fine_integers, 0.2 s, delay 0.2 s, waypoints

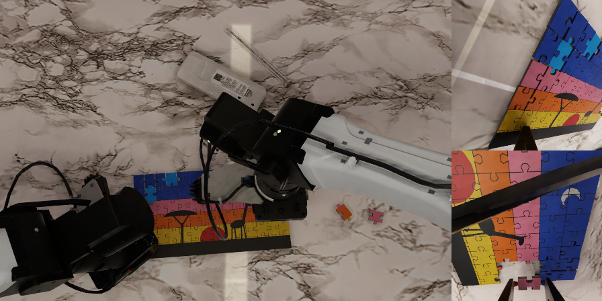R 213 -82 31, 3 -2 -100, 100 7 3, 28. L 144 87 17, 20 -44 -88, 52 -71 47, 0. Camera -2 -4 859, 32 -1 -95, 2 -100 2
21254,-8190,3103,21216,22752,112,2824,14373,8738,1656,25225,7948,825,0

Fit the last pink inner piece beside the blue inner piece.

21301,-7907,2601,21088,23126,312,2582,14116,9404,1080,25468,8002,728,0
